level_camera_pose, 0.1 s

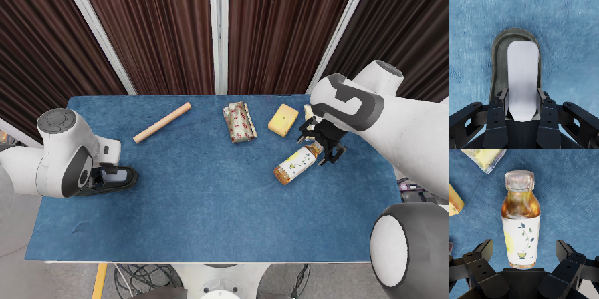R 265 784 326, -30 93 -23, 60 0 -80, 82. L -384 792 255, -14 99 -3, 4 -2 -100, 35. Camera 883, -1 92 39, 100 1 0
R566696331470593477560500420082 L404698314486599497504498400035

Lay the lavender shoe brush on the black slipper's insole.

L402701316484599499505500400000
